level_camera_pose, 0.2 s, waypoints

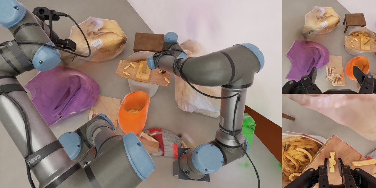R 181 954 747, 0 100 1, 43 1 -90, 28. L -328 539 534, 3 88 48, 100 1 -7, 87. Camera 972, 2 87 50, 100 -2 0
R545739437500600501543501410028 L418635383503588548600501493087

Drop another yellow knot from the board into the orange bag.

R545739437500600501542501409015
